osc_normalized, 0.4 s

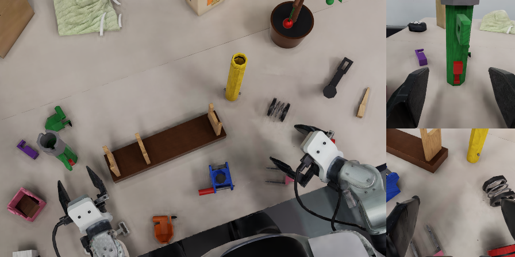R 218 -191 86, 75 45 -48, 54 -84 6, 79. L 301 237 63, 98 17 -8, 17 -99 2, 57. Camera 66 65 940, 28 -10 -96, -33 -94 0

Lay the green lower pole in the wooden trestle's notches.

[0.000, 0.000, 0.000, 0.000, 0.000, 0.000, -1.00, 0.051, 0.025, -0.008, 0.026, -0.064, 0.083, -0.42]
